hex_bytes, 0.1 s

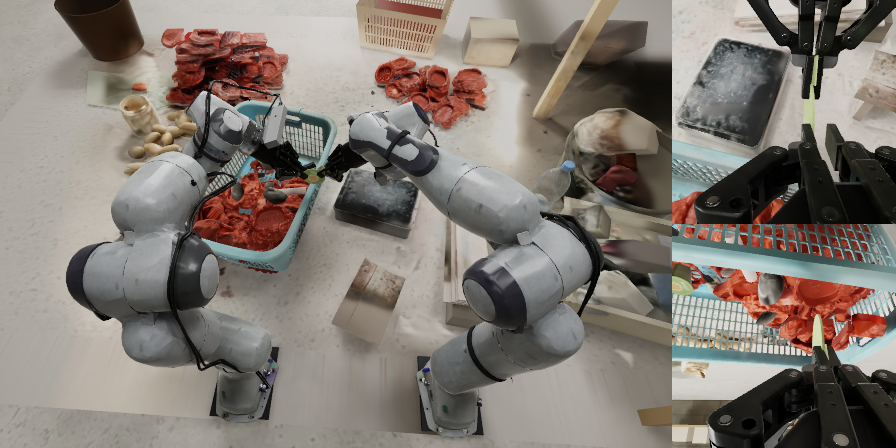R -46 800 682, -70 71 9, -12 1 -99, 3. L -100 798 681, 71 70 -4, -5 0 -100, 15. Camera 1167, -1 85 53, 100 1 0

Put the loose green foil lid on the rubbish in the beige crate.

81B8057E8800800800FFF7EE7F176C7FA7EE801D13
